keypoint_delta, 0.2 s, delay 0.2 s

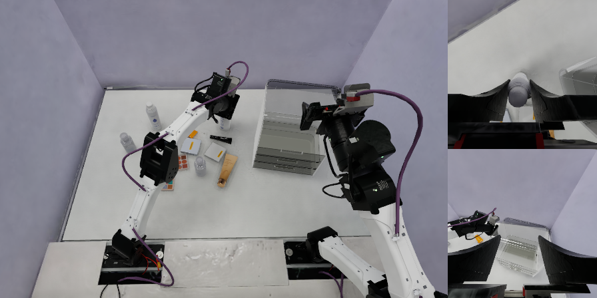R 256 502 447, -11 -7 99, 99 -5 11, 86. L 19 839 699, 33 70 63, 88 0 -47, 45. Camera 940, 1 85 52, 100 -1 0

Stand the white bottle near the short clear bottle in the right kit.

R500500500500500500500500500 L506498493465502517536502480
